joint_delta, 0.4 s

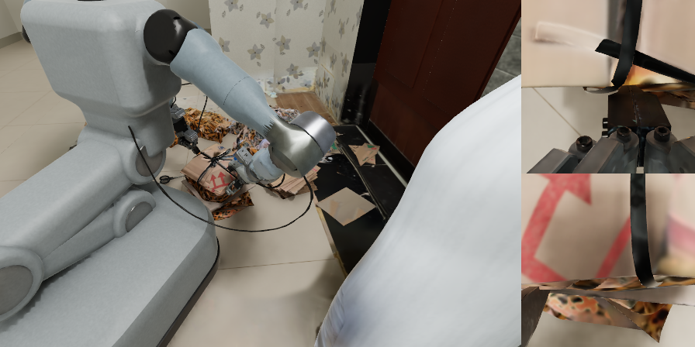R joints -89 27 2 106 4 1 -22, 233 -184 134, 30 59 -75, 95 -27 17, 96. L joints 3 -44 79 -111 -12 32 21, 307 24 170, 12 -41 -90, -92 29 -25, 0. Camera -519 -644 869, 72 33 -61, 42 -91 0

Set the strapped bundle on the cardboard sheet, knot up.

R506509498497492510500499 L506496501507502486495500
